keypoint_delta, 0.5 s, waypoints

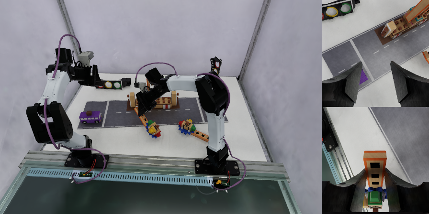R -111 702 697, -73 68 -2, 43 48 77, 31. L -327 564 780, 45 53 72, 89 -15 -44, 53. Camera 819, -1 69 73, 100 1 0

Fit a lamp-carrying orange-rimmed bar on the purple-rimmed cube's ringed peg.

R512471508474450543445428492 L543509500550457456567500477
